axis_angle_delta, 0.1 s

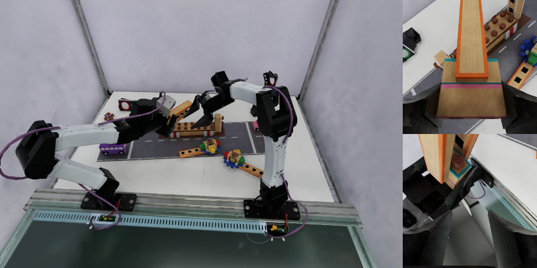R 267 14 201, -16 86 -48, -14 -50 -86, 54. L 285 109 174, 84 -42 -34, -51 -82 -26, 63. Camera -459 -83 819, 72 5 -69, 6 -100 -1

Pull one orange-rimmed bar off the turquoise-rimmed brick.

right position: -1.2 0.5 0.0; rotation: -0.03 0.93 0.37 4.2; gripper: 5.4
left position: -1.2 1.4 0.2; rotation: 0.39 -0.26 0.88 8.5; gripper: 2.2
